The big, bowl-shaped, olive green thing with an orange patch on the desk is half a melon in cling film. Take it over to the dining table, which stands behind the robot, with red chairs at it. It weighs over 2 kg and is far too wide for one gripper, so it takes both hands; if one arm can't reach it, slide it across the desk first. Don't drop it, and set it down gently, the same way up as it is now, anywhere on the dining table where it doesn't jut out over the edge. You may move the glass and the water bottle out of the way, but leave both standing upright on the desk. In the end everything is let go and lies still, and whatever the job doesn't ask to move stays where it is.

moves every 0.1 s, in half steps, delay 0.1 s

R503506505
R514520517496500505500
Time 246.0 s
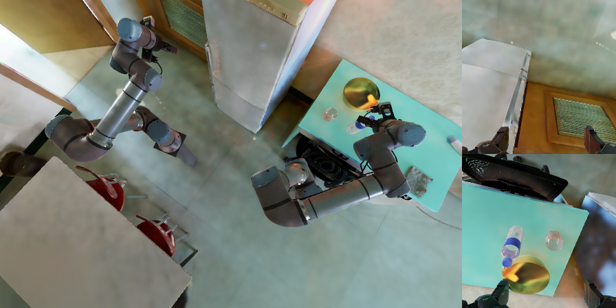C579 R657741333517587545408498538087 L420742431519588544408500538088

R529546538491500511500
R543578565485500517500
R552614596479500522500
R552652624473500524500
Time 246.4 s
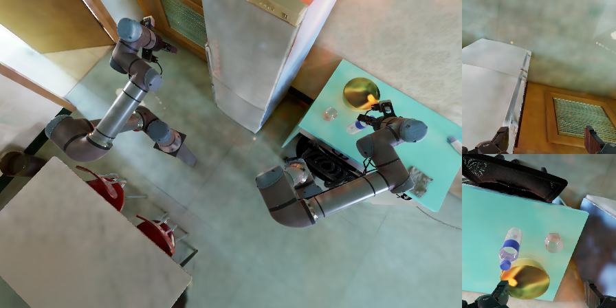C579 R660746336514589543408496538087 L420742431519588544408500538088

R541692650466500524500
R527660623471500518500
R509686635467500516500
R487710643465500512500
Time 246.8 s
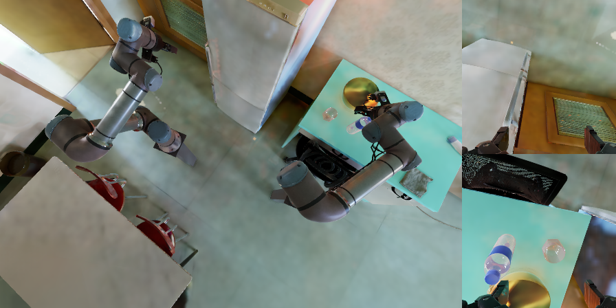C579 R666766352504595531408491539087 L420742431519588544408500538088

R484672613472500509500
R465698622469500507500
R447714620467500506500
R453672594475500503500
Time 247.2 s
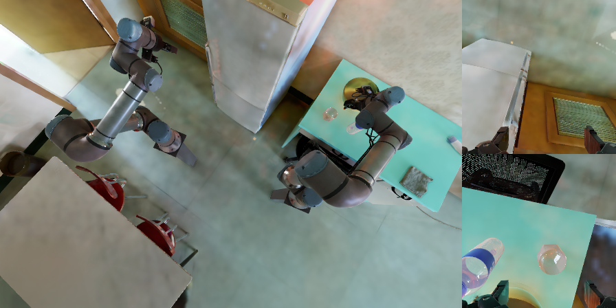C579 R664788367500598518409492540087 L420742431519588544408500538088

R439686591474498501500
R434680580474498498500
R431672570476498497500
R442640553481498496500
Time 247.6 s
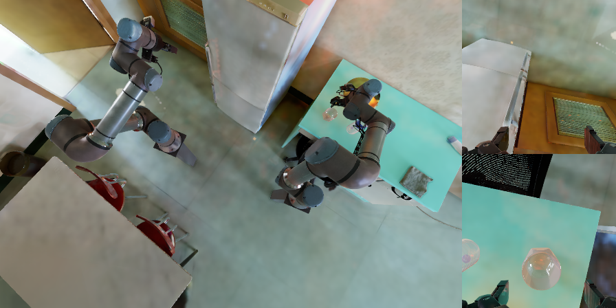C579 R657811378499600507409496541087 L420742431519588544408500538088

R458596534486498497500
R475558520492500498500
R486530512
R493514507
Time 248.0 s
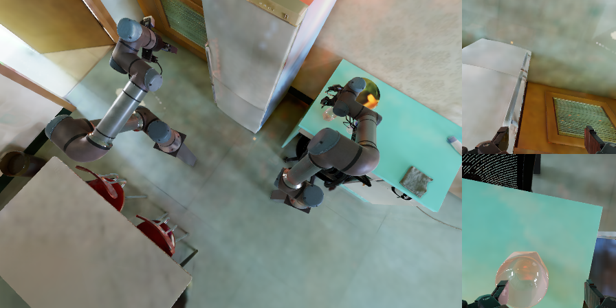C579 R651824383500600500408500540087 L420742431519588544408500538088

R498506504
R499502503
hold
hold
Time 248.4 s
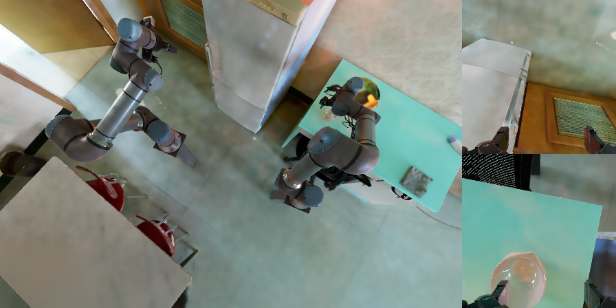C579 R651826383500600499409500541087 L420742431519588544408500538088

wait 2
R500512500500500500460
R500524500500500500460
R500534500500500500460
R499542498
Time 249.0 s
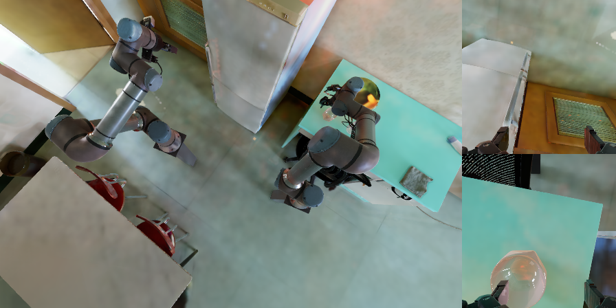C579 R651827384500600500409500541082 L420742431519588544408500538088

R499542498500500500462
R499540498500500500479
R499538498500500500493
R499536498500500500493
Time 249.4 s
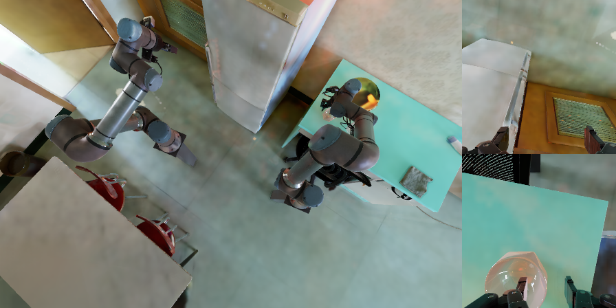C579 R651832384500600500409500541042 L420742431519588544408500538088

R499532498
R499530498
R499526498
R499520498500500500460
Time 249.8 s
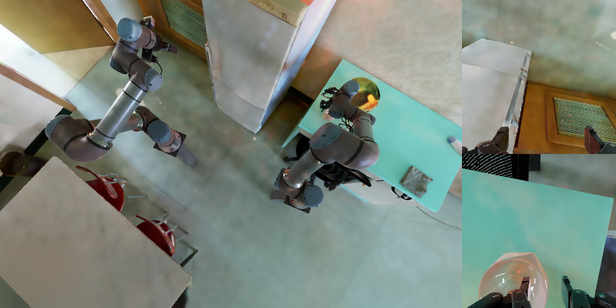C579 R651835384500600500409500541039 L420742431519588544408500538088

R499514498498500501460
R498508497498500501460
R498506497
R498502497500500500470
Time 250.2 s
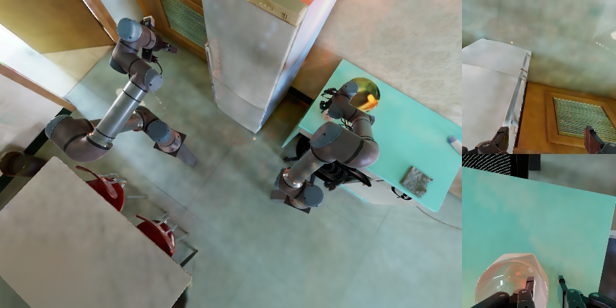C579 R651837384500600500409500541021 L420742431519588544408500538088

R499502498500500500486
R499502498500500500490
R499502498500500500490
R499502498500500500490
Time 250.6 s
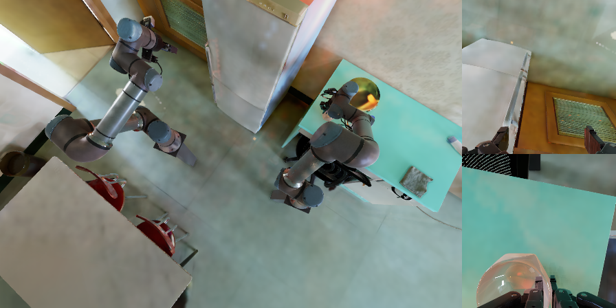C579 R651837384500600500409500541010 L420742431519588544408500538088

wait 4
R499488498
R499476498
R499464498
R500458500
R502462503
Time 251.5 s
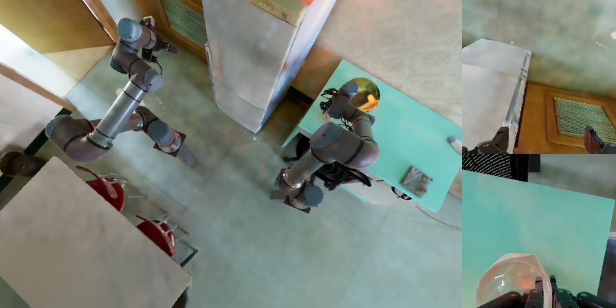C579 R651836383500600499409500541010 L420742431519588544408500538088

R501474502
R502482503
R502488503
R502492503
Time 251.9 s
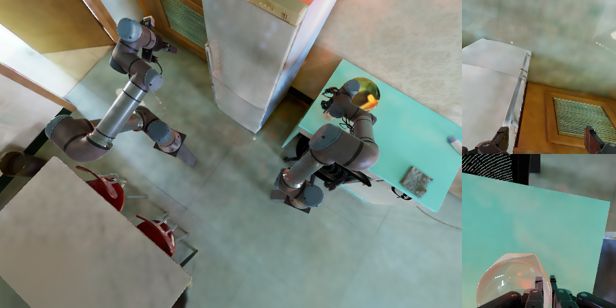C579 R651833383500600499409500541010 L420742431519588544408500538088

R502492503
R501494502
R501496502
hold
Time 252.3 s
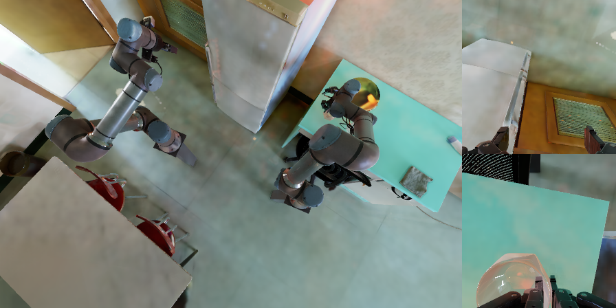C579 R651832384500600500409500541010 L420742431519588544408500538088

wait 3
R502500489
R506500477
R508500465
R511502456
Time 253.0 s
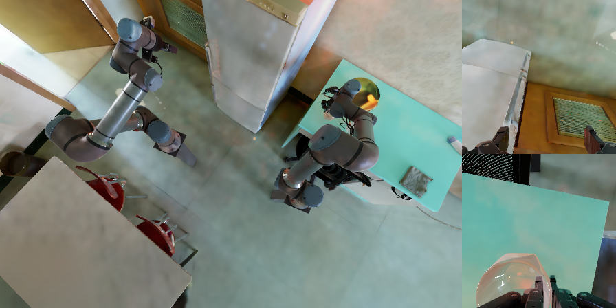C579 R651831383500600500409500541010 L420742431519588544408500538088

R513502452
R512502450
R513502449
R513502449
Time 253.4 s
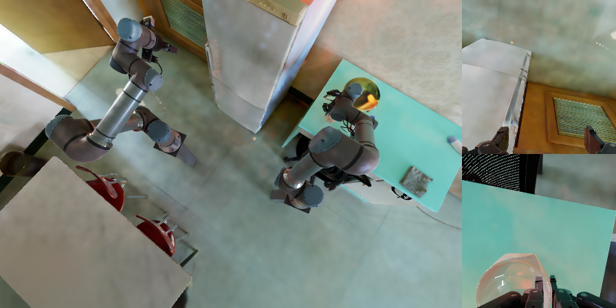C579 R652831378500600500409500541010 L420742431518588544408500538088

R513502449
R513502449
R512502450
R511502449
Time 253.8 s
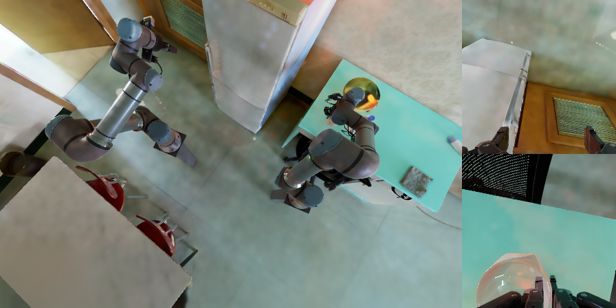C579 R654831372500600500409500541010 L420742431518588544408500538088

R511502449
R512502448
R512504448
R513504449
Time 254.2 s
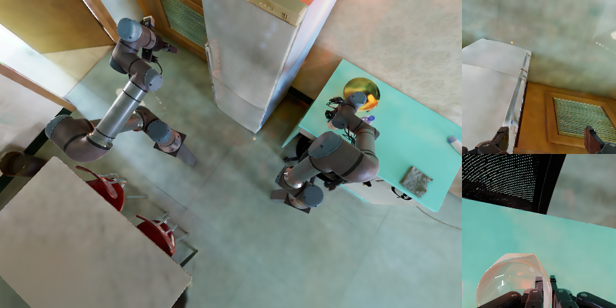C579 R655831366500600500409500541010 L420742431518588544408500538088

R512508450
R512512450
R511516453
R511520453
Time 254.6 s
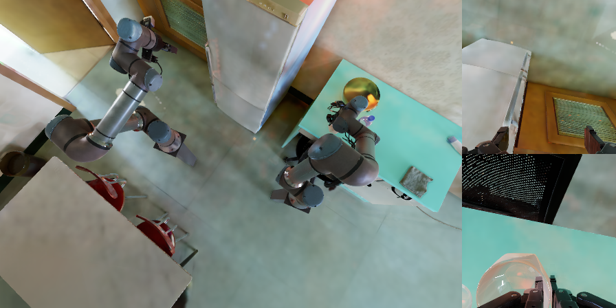C579 R657832361500600500409500541010 L420742431518588544408500538088

R511520453
R511522453
R510520459
R507520468
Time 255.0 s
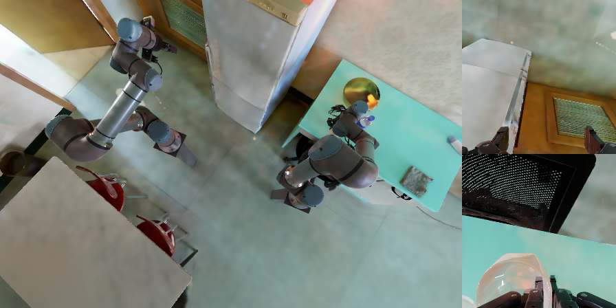C579 R658834355500600500409500541010 L420742431518588544408500538088

R504522478
R501518487498500501528
R500514493498500501528
R499510496498500501528
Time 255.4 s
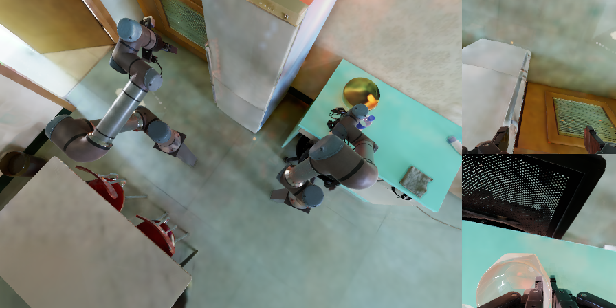C579 R659836353500600500409500541010 L420742431518588544408500538088

R499508496498500501528
R499506496500500500523
R499506496500500500506
R498504497
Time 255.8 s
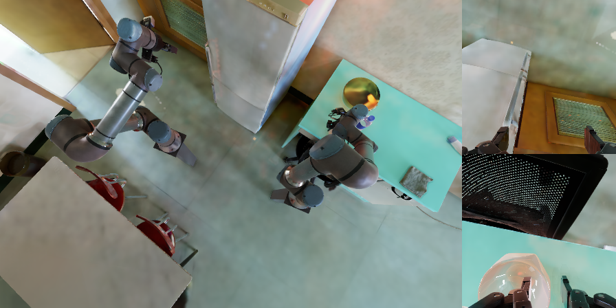C579 R659836352500600500409500541037 L420742431518588544408500538088

hold
hold
hold
hold
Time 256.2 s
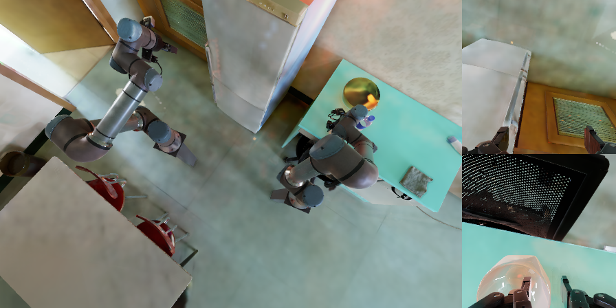C579 R659837352500600500409500541037 L420742431518588544408500538088

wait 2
R501486502
R501474502
R499462503
R501454504
R499450503
R499450503
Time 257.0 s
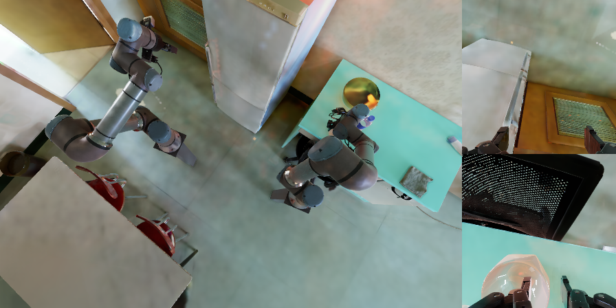C579 R659833352500600500409500541037 L420742431518588544408500538088

R499448503
R499460503
R494462509500500500540
R490466517500500500540
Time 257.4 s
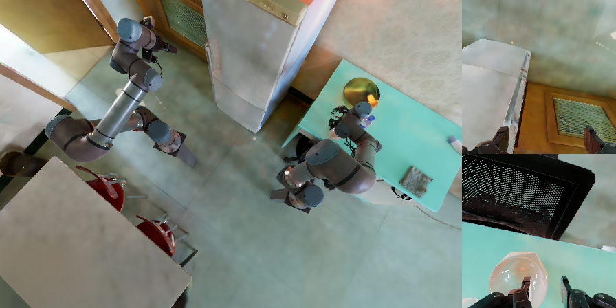C579 R659828352500600500409500541037 L420742431518588544408500538088

R486464522500500500540
R484462526500500500540
R482462527500500500539
R481462528500500500524
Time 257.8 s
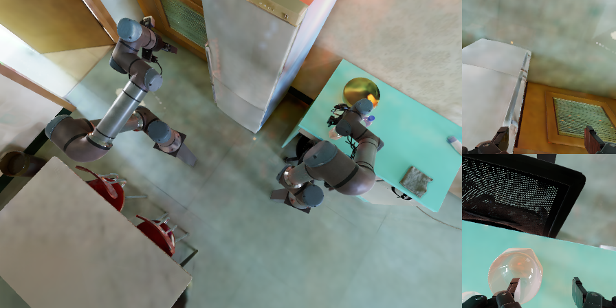C579 R657824354500600500409500541071 L420742431518588544408500538088

R481462528500498500509
R484466526500498500510
R482466527
R482466527
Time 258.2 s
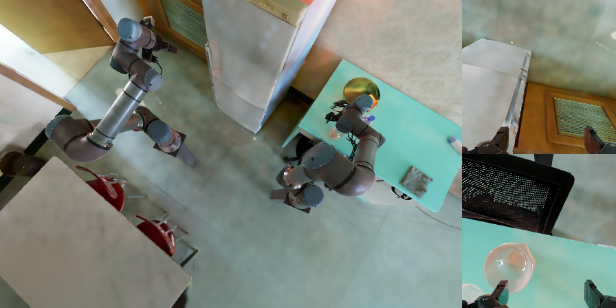C579 R655820357500600499408500540087 L420742431518588544408500538088

R482464527
R481462528
R481460528
R482460530
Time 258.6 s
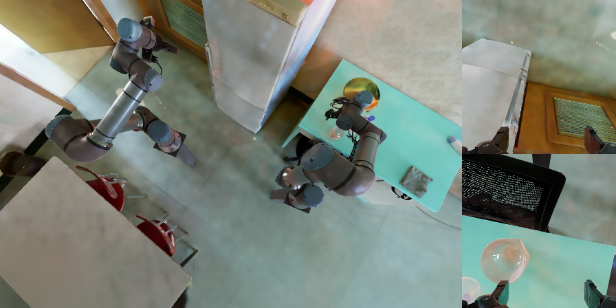C579 R653816360500600499408500540087 L420742431518588544408500538088

R480460531
R482466527
R486474519
R492484513
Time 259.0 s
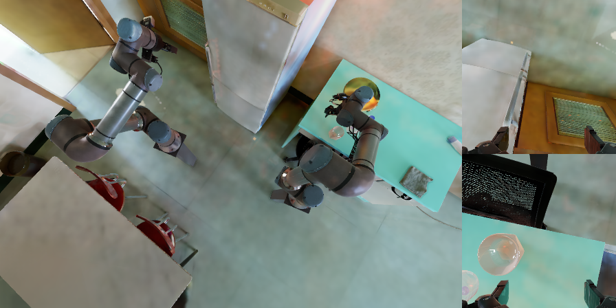C579 R650811364500600499408500540087 L420742431518588544408500538088

R496490508
R498494504
R499496503
hold
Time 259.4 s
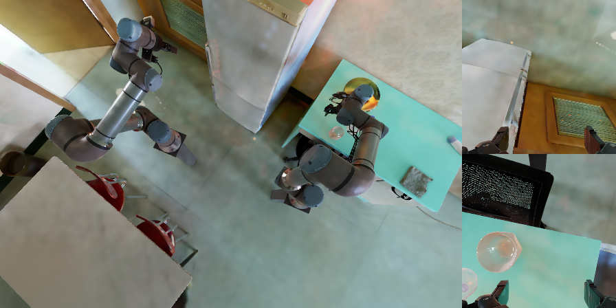C579 R650810365500600499408500540087 L420742431518588544408500538088

hold
R505496507502502499500
R517492517500506500500
R538486537500512500500
R564480558500520500500
R593474581499528503500
R621470601499534503500
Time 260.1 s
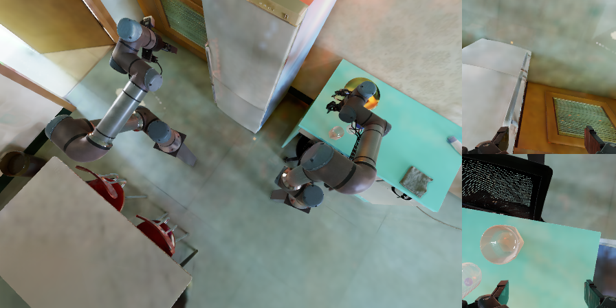C579 R654808369500600500410500544087 L420742431518588544408500538088

R645468618499540503500
R667470628498546501500
R684476635498552501500
R697484636498556501500
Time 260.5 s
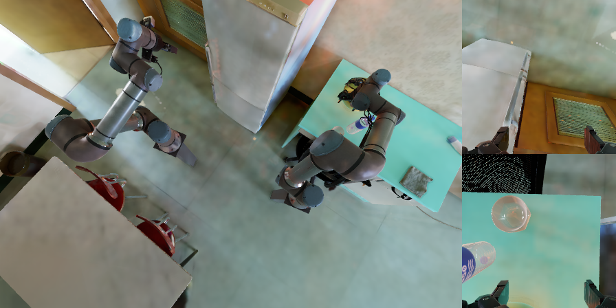C579 R672803384499600500420500560087 L420742431518588544408500538088

R707494634498560501500
R710506627499562503500
R710516617499562503500
R706528603498562504500
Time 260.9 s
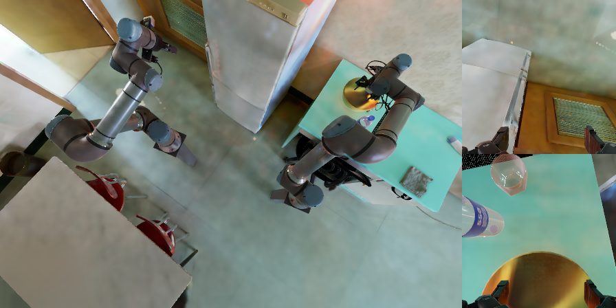C579 R697802401499600500437499578087 L420742431518588544408500538088

R697538587498560504500
R684548572497558502500
R669554558497554502500
R650556544497550502500
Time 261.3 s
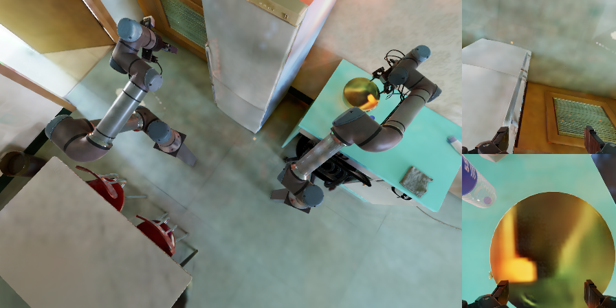C579 R718805411498600500455499589087 L420742431518588544408500538088

R631556531498544501500
R609552520498538501500
R586546511498532501500
R561536507498524501500
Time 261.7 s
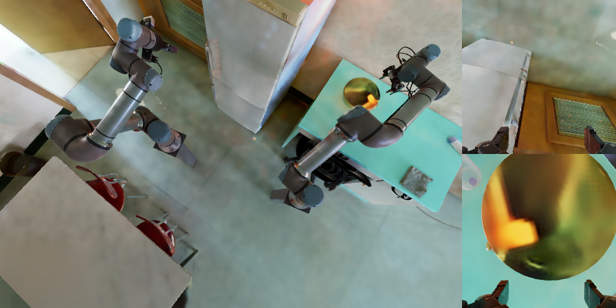C579 R734811416497600499473500596087 L420742431518588544408500538088

R538526503498516501500
R523518501498508501500
R513514498
R508510497
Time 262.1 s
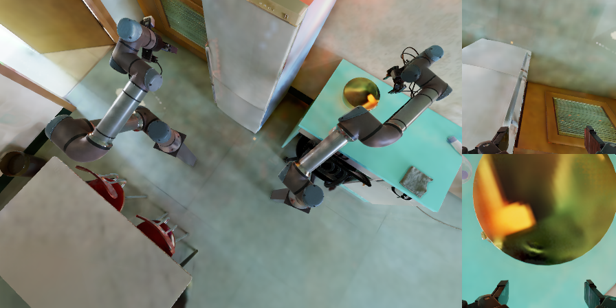C579 R739813417497600499481500598087 L420742431518588544408500538088

R505510497
R505508497
R503508498
R503506498
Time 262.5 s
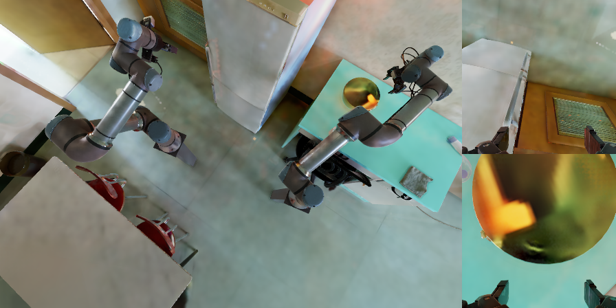C579 R740814417497600499481500598087 L420742431518588544408500538088

hold
hold
hold
hold
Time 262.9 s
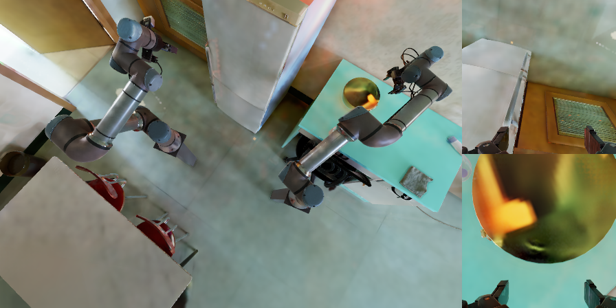C579 R740815416496600499481501598087 L420742431519588544408500538088

hold
R498508501501500502500 L510502493500502500500
R498520501501500504500 L520502486502506499500
R496530501500500507500 L528504478502508499500
R496540501498500508500 L533506474503510498500
R496544501498500508500 L537506472503510498500
R496544501498500508500 L538508471503510498500
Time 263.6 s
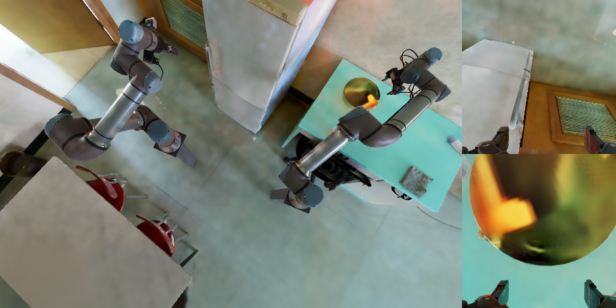C579 R740818416494600499481500598087 L423742429520587544409500541088

R496546501498500508500 L538506471502512496500
R496542501498500508500 L537506472502510496500
R493538500500500507500 L537506472502510496500
R490532500 L537506472503510498500
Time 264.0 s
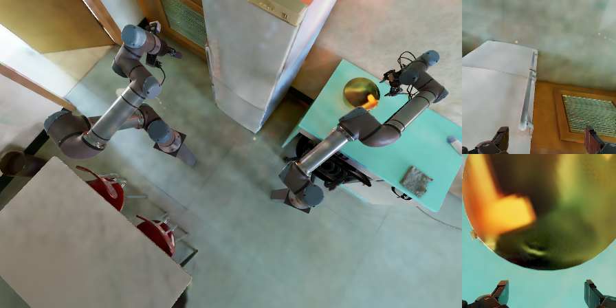C579 R740823416491600498481500598087 L428743425524587544411501545088

R487530499 L539506473503510498500
R484528499 L538506471503512498500
R484524499499500503500 L538508471503512498500
R484518499 L540508470503512498500
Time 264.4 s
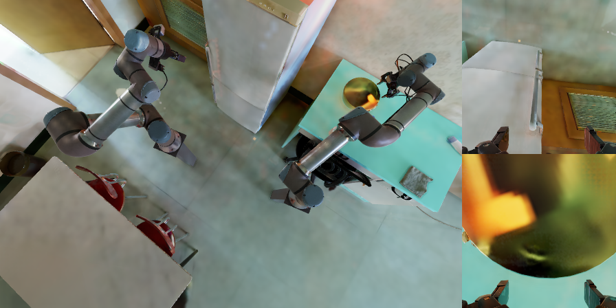C579 R738828416489599498481500598087 L432744422527586544413502549088

R483518500 L540508470503512498500
R483516500 L537506472503510498500
R484510501 L537506472502510496500
R486504500 L537506472502510496500
